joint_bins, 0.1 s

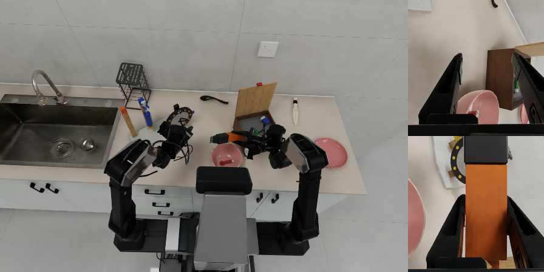R joints 17 124 -37 -73 53 -71, 369 -87 193, 32 94 -11, 50 -7 86, 34. L joints -33 110 -43 -39 12 -69, 396 115 175, 82 -31 -48, 24 -57 79, 47. Camera -172 47 1051, 53 0 -85, 2 -100 2

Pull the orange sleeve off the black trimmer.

128 128 128 128 128 128 0 130 131 125 126 115 121 119
